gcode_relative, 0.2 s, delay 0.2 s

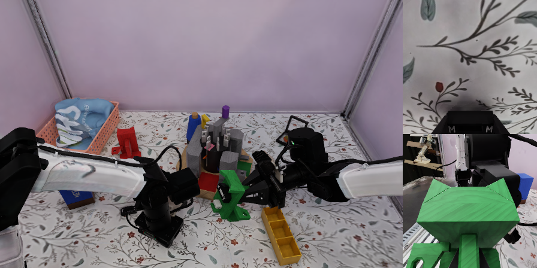R 194 -61 185, -30 94 -13, 95 31 -1, 14. L 173 121 21, 1 -1 -100, -47 -88 0, 43. Camera -171 12 679, 76 2 -65, 2 -100 0

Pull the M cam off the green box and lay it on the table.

T1 G91 G1 X0.0 Y0.0 Z0.0 A0.0 B0.0 C0.0 S0.0
T2 G91 G1 X0.1 Y0.9 Z-0.7 A0.0 B-0.2 C0.1 S62.4
